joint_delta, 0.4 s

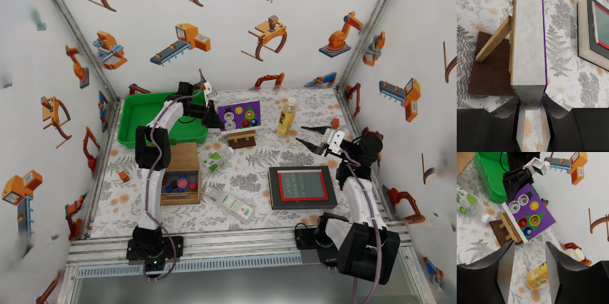R joints -18 53 29 42 -78 -18, 276 -224 277, 49 87 4, 70 -43 57, 36. L joints -14 139 120 -45 69 34, 467 39 110, -5 -95 -31, -88 -11 47, 17. Camera -193 27 950, 52 -1 -85, -5 -100 -2

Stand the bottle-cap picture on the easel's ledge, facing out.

R500500500500500500501 L496501464526497509483
